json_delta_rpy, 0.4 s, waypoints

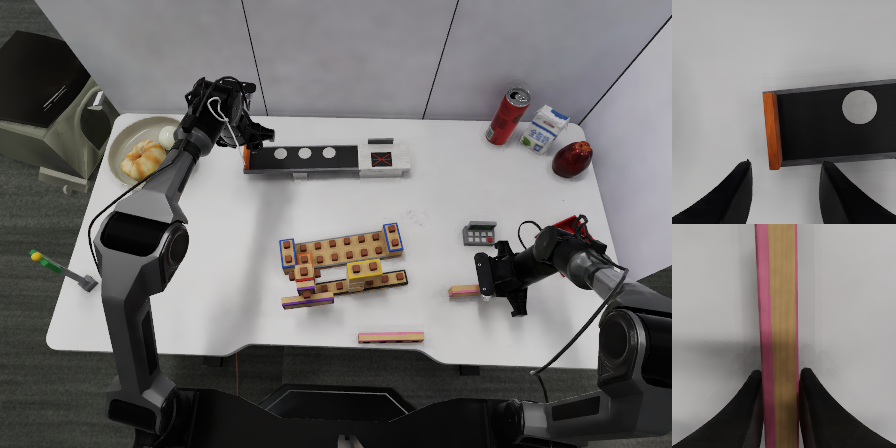R 247 -294 37, -2 18 -98, 99 11 0, 15. L 515 223 136, 32 4 -95, -4 -100 -6, 34. Camera 2 0 859, 42 3 -91, 4 -100 -1

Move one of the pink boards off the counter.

{"right": {"position": {"x": 0.3, "y": 0.0, "z": 0.1}, "rotation": {"roll": 0.0, "pitch": 0.2, "yaw": 0.1}, "grip": 0.00}, "left": {"position": {"x": 10.3, "y": 6.3, "z": -22.0}, "rotation": {"roll": -3.1, "pitch": -2.0, "yaw": 4.0}, "grip": 0.33}}
